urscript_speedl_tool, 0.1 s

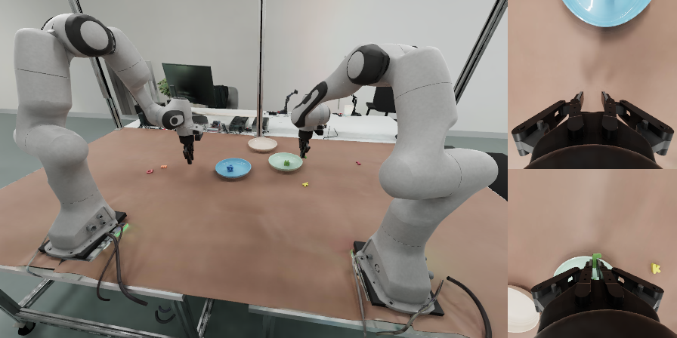R 280 550 1047, 0 100 0, 12 0 -99, 8. L -348 560 1003, -1 100 0, 4 0 -100, 38. Camera 625, 0 53 85, 100 0 0

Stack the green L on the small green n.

speedl(in_tool([-0.080, -0.012, -0.015, 0.00, 0.00, 0.00]), a=5) # right
rq_move(254) # right
speedl(in_tool([-0.139, -0.021, 0.011, -0.03, 0.01, -0.12]), a=5) # left
rq_move(143) # left
